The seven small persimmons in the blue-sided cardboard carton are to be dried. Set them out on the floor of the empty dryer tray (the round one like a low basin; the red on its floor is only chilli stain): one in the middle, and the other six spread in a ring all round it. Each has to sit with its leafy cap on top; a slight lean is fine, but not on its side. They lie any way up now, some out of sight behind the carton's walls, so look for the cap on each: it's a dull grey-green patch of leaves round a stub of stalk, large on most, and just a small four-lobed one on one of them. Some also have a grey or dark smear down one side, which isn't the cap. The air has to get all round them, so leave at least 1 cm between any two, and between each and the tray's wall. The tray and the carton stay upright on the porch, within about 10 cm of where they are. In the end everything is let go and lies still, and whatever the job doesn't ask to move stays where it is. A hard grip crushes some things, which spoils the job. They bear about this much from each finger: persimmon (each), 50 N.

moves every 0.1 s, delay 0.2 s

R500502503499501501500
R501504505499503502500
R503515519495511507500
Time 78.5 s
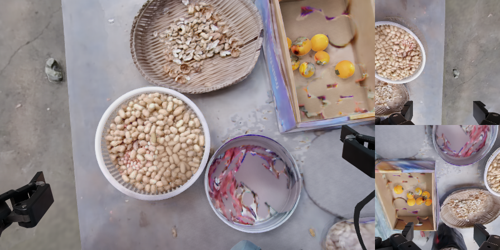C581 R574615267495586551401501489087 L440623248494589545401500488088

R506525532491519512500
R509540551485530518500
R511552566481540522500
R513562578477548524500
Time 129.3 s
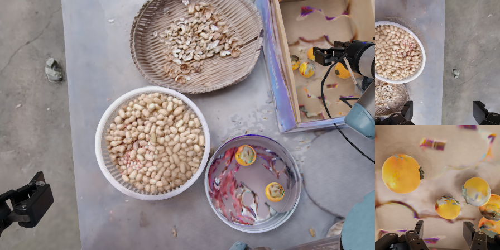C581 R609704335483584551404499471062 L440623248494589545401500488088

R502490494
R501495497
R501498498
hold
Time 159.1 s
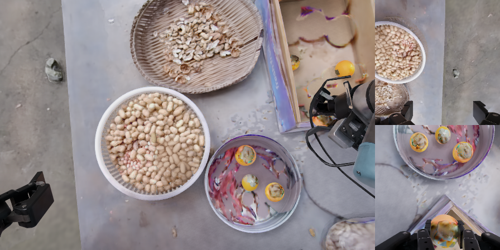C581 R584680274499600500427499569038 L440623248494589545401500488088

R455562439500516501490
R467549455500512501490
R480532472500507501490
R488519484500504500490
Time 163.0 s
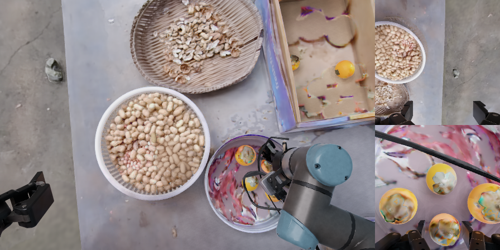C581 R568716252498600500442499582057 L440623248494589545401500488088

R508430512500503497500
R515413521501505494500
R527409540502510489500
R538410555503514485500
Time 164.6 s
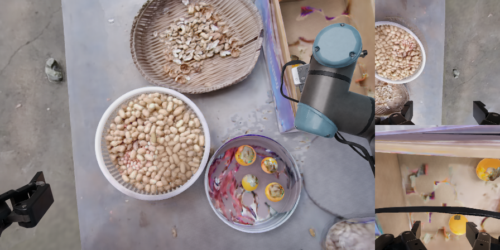C581 R610696312551586507489499599069 L440623248494589545401500488088

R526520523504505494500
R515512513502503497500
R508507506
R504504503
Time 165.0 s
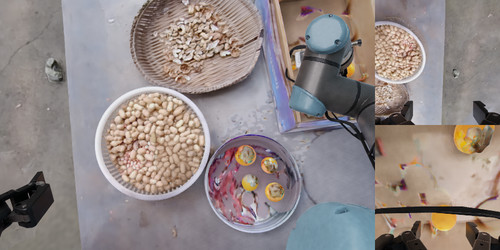C581 R619703321558581508495494600069 L440623248494589545401500488088

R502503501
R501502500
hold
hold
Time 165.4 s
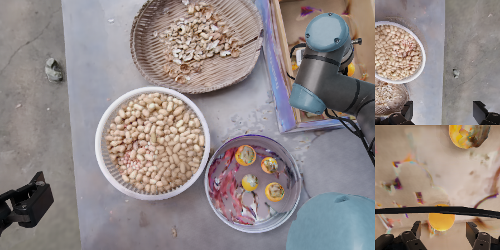C581 R620704322559581507496494600069 L440623248494589545401500488088

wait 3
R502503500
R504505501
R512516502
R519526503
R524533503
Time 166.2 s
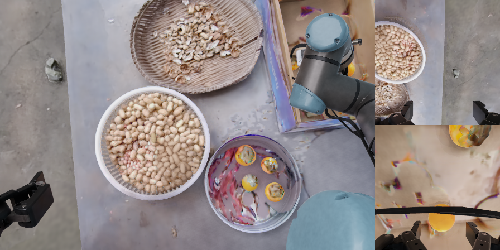C581 R621705322559581507496494600069 L440623248494589545401500488088

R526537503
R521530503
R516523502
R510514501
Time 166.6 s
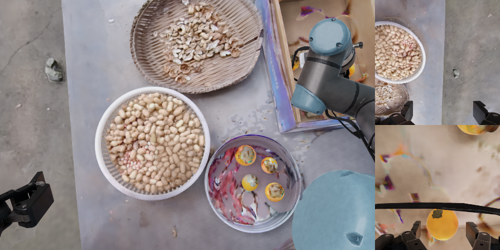C581 R626713323559581507496494600069 L440623248494589545401500488088

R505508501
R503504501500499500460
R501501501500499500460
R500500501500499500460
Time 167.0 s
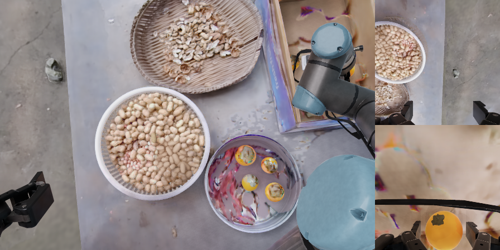C581 R629716323559581507496494600069 L440623248494589545401500488088

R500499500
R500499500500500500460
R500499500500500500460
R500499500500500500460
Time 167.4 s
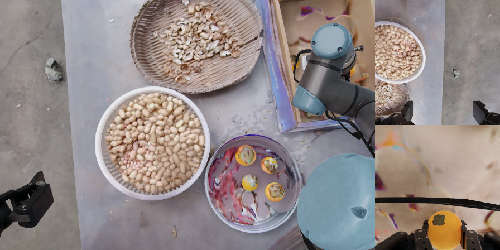C581 R629716323559581508495494600044 L440623248494589545401500488088

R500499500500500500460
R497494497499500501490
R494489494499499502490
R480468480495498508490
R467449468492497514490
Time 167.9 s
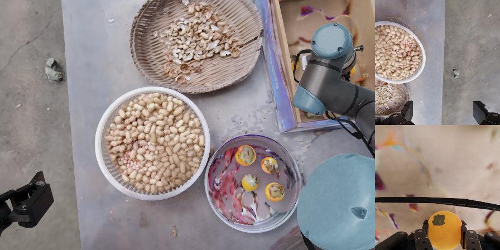C581 R629716323558581507495494600044 L440623248494589545401500488088

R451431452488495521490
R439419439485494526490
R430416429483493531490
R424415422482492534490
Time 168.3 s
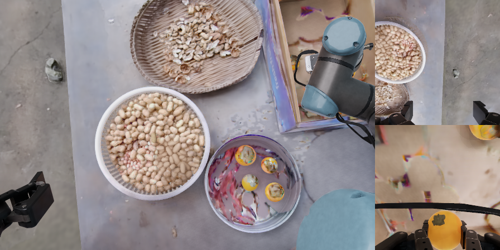C581 R620703315547588503493501600044 L440623248494589545401500488088

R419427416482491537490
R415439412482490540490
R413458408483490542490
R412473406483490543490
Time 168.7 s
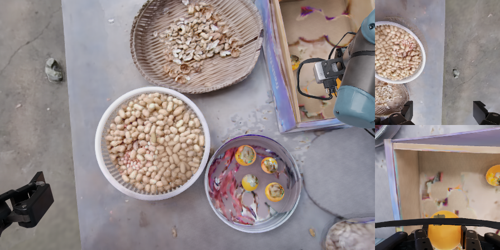C581 R602685296520597491483513598044 L440623248494589545401500488088

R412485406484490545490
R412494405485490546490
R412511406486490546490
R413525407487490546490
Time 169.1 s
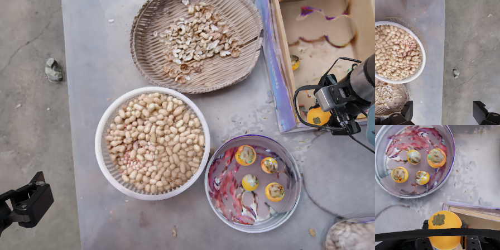C581 R581679274486596477469518593044 L440623248494589545401500488088

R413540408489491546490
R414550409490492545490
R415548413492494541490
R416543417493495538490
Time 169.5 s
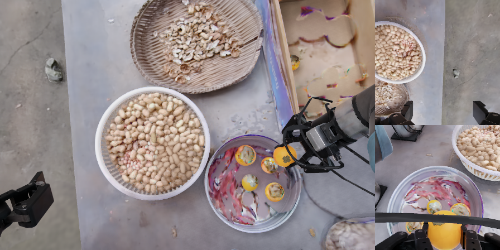C581 R560686251454581464455513588044 L440623248494589545401500488088

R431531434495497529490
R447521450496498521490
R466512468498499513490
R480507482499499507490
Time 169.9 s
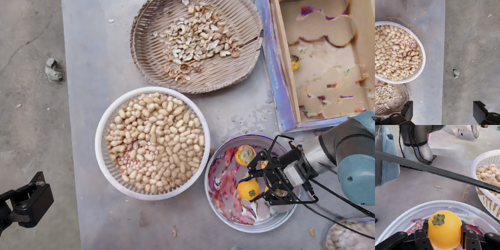C581 R542696233434562458449504586044 L440623248494589545401500488088

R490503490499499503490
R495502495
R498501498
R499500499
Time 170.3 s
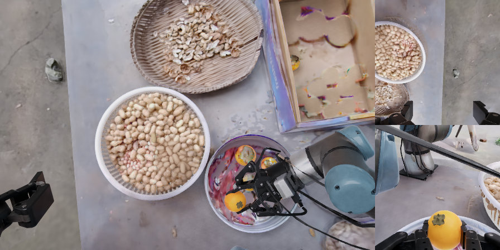C581 R537698229431558457448502586044 L440623248494589545401500488088

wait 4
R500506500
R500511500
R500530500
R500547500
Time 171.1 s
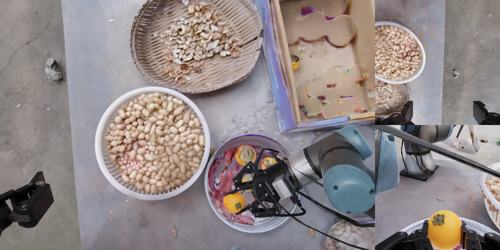C581 R537698229431558456448502585044 L440623248494589545401500488088

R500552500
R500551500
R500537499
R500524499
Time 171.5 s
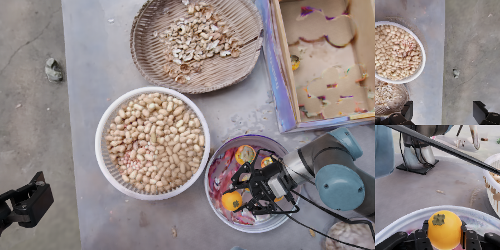C581 R537709229431558456448502585044 L440623248494589545401500488088

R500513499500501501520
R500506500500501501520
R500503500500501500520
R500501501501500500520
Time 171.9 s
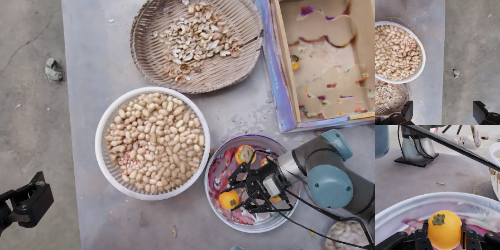C581 R537714228431557456448502585044 L440623248494589545401500488088

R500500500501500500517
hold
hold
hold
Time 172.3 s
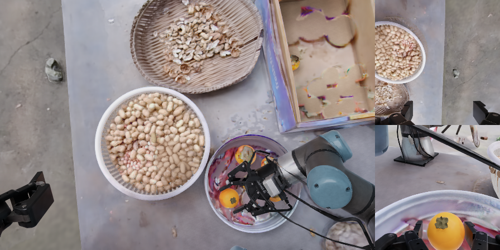C581 R537715228430557457448502586064 L440623248494589545401500488088

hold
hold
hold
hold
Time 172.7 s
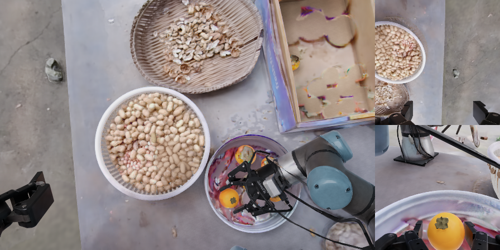C581 R537715228430558457448501586064 L440623248494589545401500488088

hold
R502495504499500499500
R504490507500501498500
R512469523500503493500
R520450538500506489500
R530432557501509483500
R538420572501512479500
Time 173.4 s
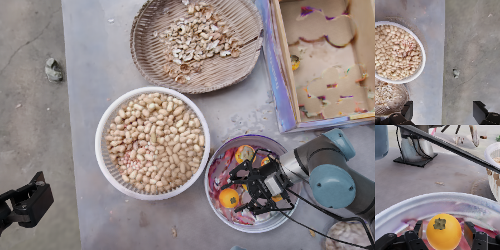C581 R538711231432560458450503586064 L440623248494589545401500488088

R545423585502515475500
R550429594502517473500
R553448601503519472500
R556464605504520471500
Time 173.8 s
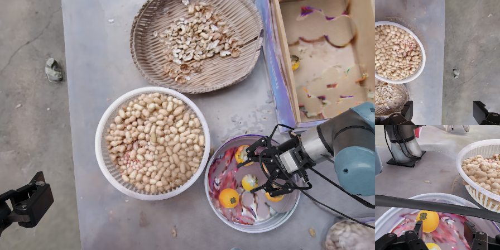C581 R548693249440572465460511591064 L440623248494589545401500488088

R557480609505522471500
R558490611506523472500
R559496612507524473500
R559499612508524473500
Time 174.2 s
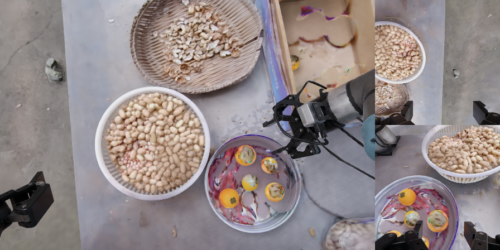C581 R562685274454586477479515597064 L440623248494589545401500488088

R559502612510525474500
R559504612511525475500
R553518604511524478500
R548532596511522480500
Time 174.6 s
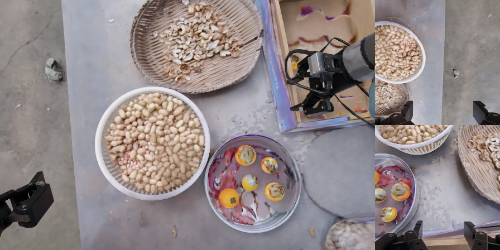C581 R576684301471595491502511599064 L440623248494589545401500488088

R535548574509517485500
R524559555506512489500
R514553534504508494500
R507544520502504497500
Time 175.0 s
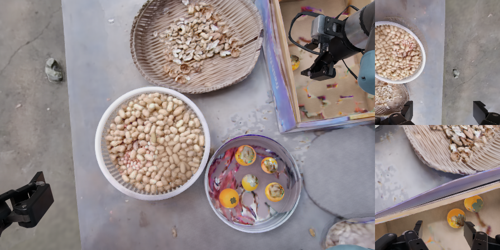C581 R587692322486599502520501598064 L440623248494589545401500488088

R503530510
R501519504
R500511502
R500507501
